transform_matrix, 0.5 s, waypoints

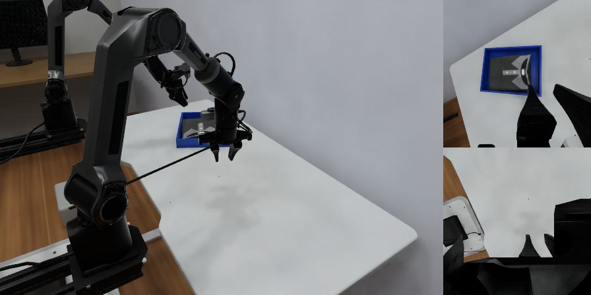R 360 -119 157, 8 24 -97, 94 -35 0, 36. L 411 250 196, 51 -8 -86, -42 -89 -17, 40. Camera -19 -734 602, 45 74 -50, 85 -52 0
right matrix: 0.341 0.936 0.085 0.360 0.906 -0.351 0.238 -0.119 0.252 -0.004 -0.968 0.157; gripper: 0.036
left matrix: 0.749 -0.422 0.511 0.411 -0.445 -0.892 -0.083 0.250 0.491 -0.165 -0.856 0.196; gripper: 0.040

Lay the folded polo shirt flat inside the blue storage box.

right matrix: 0.340 0.936 0.085 0.360 0.906 -0.351 0.238 -0.119 0.253 -0.004 -0.968 0.157
left matrix: 0.766 -0.418 0.489 0.408 -0.441 -0.894 -0.074 0.254 0.468 -0.159 -0.869 0.199
